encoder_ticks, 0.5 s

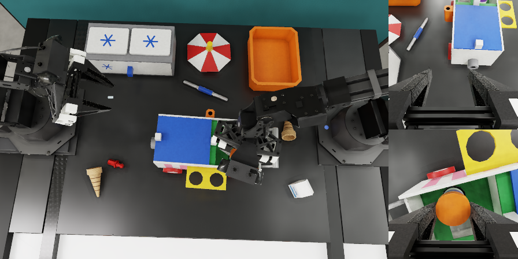R joints 9 4 19 15 63 -70, -103 -103 118, -25 6 -97, 30 95 -2, 42. L joints 0 -54 56 0 34 0, -1 206 232, -1 -82 -58, -100 1 0, 49. Camera -219 13 791, 26 0 -97, 3 -100 1
2146,2094,2263,2222,2767,1252,42,2050,1434,2688,2044,2429,2052,49

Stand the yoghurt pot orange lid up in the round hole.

2145,2095,2284,2226,2744,1245,0,2050,1434,2688,2044,2429,2052,50
